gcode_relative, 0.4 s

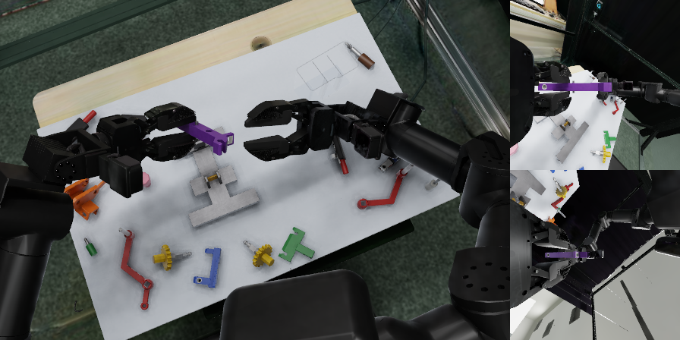R 412 -79 219, 10 92 37, 66 -34 67, 30. L 469 17 213, 9 -85 -52, -66 34 -67, 20. Camera 131 40 1046, 25 -12 -96, -39 -92 1

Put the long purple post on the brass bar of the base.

T1 G91 G1 X0.3 Y0.2 Z7.1 A-0.9 B3.5 C1.3 S29.7
T2 G91 G1 X0.0 Y0.0 Z0.0 A0.0 B0.0 C0.0 S0.0
